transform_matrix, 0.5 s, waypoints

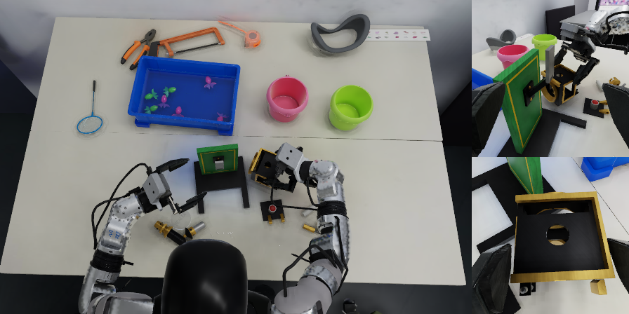R 367 -132 87, 30 72 -63, 92 -39 -1, 83. L 296 62 199, 50 -86 -6, -87 -50 -3, 83. Camera 24 -32 1079, 35 0 -94, 2 -100 1
right matrix: 0.255 0.920 0.298 0.367 0.578 -0.392 0.715 -0.132 0.775 -0.010 -0.632 0.087; gripper: 0.083
left matrix: 0.009 -0.866 0.500 0.296 -0.069 -0.499 -0.864 0.062 0.998 -0.027 -0.065 0.199; gripper: 0.083

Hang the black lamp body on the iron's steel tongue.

right matrix: 0.244 0.925 0.292 0.367 0.588 -0.381 0.713 -0.130 0.771 -0.002 -0.637 0.089; gripper: 0.031
left matrix: 0.010 -0.865 0.501 0.297 -0.069 -0.501 -0.863 0.061 0.998 -0.026 -0.065 0.199
